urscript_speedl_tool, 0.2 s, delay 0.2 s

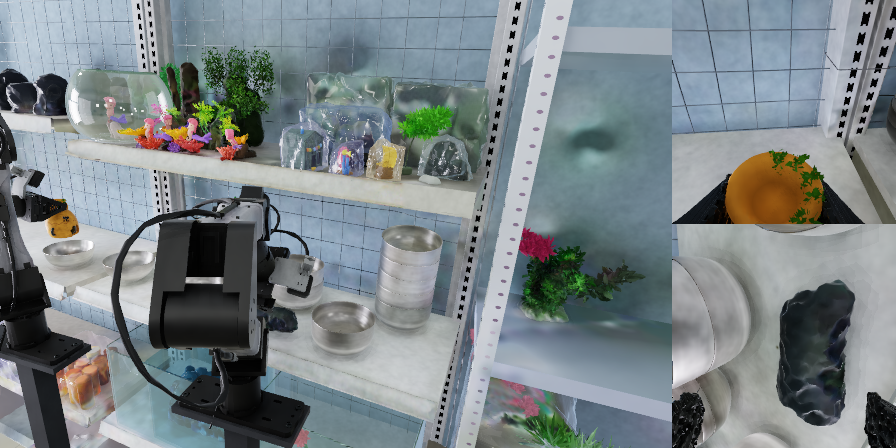R -108 396 743, 17 81 56, -17 58 -79, 80. L -737 340 1068, 49 19 85, 86 1 -50, 35. Camera 507, 2 31 95, 100 -5 0

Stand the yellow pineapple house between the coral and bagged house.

speedl(in_tool([0.000, 0.000, 0.000, 0.00, 0.00, 0.00]), a=5) # right
rq_move(36) # right
speedl(in_tool([0.000, 0.000, 0.000, 0.00, 0.00, 0.00]), a=5) # left
rq_move(254) # left
